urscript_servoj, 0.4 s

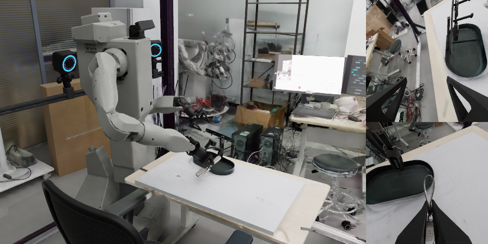R joints -51 -49 91 98 -66 -18 -9, 554 -70 92, 49 53 -69, 72 -69 -3, 10. L joints -30 2 7 -131 -38 39 36, 416 260 183, 78 -3 -63, -34 -86 -38, 89. Camera 945 -1668 933, -31 89 -34, 94 33 0
servoj([-0.8908, -0.8474, 1.5888, 1.7114, -1.1582, -0.3171, -0.1605]) # right
rq_move(226) # right
servoj([-0.5209, 0.0389, 0.1262, -2.2778, -0.6645, 0.6739, 0.6219]) # left
rq_move(2) # left

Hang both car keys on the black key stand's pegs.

servoj([-0.7841, -0.8626, 1.5489, 1.7946, -0.9956, -0.0665, -0.1564]) # right
rq_move(255) # right
